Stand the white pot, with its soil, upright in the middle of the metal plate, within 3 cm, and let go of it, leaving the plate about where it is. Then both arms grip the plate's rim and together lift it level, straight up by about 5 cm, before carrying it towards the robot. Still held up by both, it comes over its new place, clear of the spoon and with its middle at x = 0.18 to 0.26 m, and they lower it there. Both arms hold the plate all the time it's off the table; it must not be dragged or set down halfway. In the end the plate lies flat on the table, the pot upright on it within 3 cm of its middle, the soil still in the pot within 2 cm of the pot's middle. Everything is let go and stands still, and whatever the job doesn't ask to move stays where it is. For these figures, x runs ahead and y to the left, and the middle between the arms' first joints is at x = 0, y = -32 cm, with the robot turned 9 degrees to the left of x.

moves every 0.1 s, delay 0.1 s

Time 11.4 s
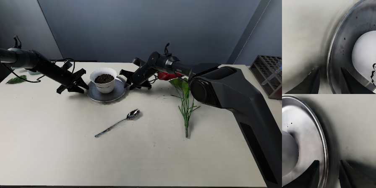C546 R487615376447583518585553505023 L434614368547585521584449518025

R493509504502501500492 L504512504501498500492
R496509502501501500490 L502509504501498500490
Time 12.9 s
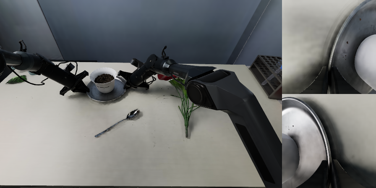C546 R484616378446582521584554508004 L435617369548585523583448519005

R501506499 L501503498
R501500499 L500497499
R501494499 L500491499
R501482498 L501480498
R500470498 L501468498
R500462498 L500461500
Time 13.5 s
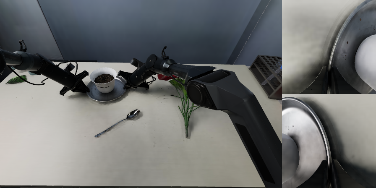C546 R484616377447582521584553507004 L435617369547585522584449519005

R500455500 L500456501
R500455504 L500457505504500500496
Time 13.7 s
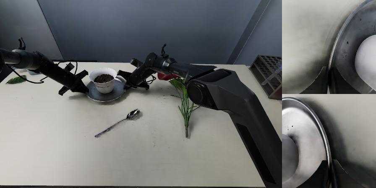C546 R484615376448583518585552505004 L435615368547586519584450521005

R500459505503500501496 L500462506505500500496
R497467501503499501496 L497469501505499500496
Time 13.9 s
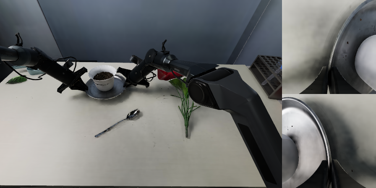C546 R484610376448583518585552505004 L435611368547586520584450521005

R494473497 L494475495504498500496
R487476486502496501496 L487478481504496500496
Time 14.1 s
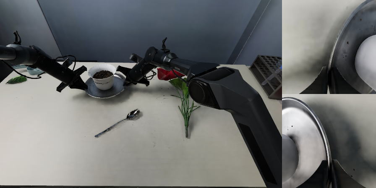C546 R484610376448584518585552506004 L435610367546586520584450522005

R481477478502495501496 L483480471504495500496
R473478469503492502496 L477482457505493500496
